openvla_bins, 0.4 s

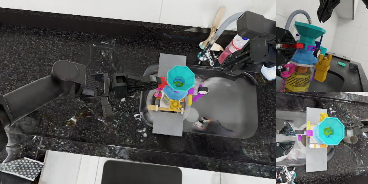R 269 -72 628, -34 25 91, 11 -95 31, 10. L 69 -35 739, 99 -10 10, -3 53 85, 9. Camera 884, 0 -31 -95

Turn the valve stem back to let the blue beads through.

128 128 128 128 128 128 24 127 128 128 77 122 130 15
